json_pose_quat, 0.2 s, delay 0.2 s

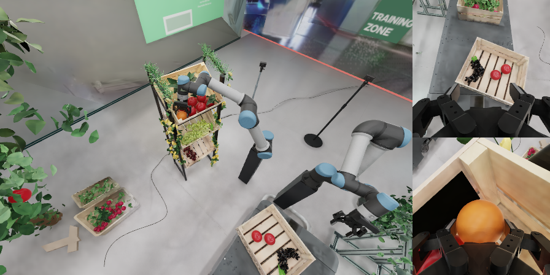R 479 -810 730, 19 -2 -98, 59 -80 14, 76. L 390 407 541, 56 -11 -82, 3 -99 15, 85. Camera 988 -97 1559, -45 -41 -79, -67 74 0
{"right": {"position": [0.479, -0.810, 0.730], "rotation": [0.042, 0.944, 0.316, 0.089], "gripper": 0.076}, "left": {"position": [0.390, 0.407, 0.541], "rotation": [0.068, 0.953, 0.038, 0.294], "gripper": 0.085}}

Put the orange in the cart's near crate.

{"right": {"position": [0.479, -0.807, 0.733], "gripper": 0.036}}
